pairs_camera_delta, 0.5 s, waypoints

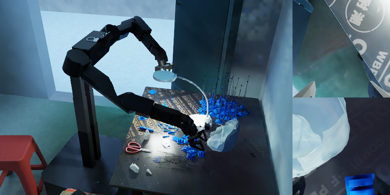R 314 256 1676, 64 74 22, -33 52 -78, 78. L 133 -150 2223, 19 90 39, -71 40 -58, 60. Camera 1204, 0 -83 -56

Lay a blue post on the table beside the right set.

R: position x=-6 y=+12 z=+9 rotation rx=+0.2 ry=-0.4 rz=+0.6 grip=+1 | L: position x=+0 y=+0 z=+0 grip=+1
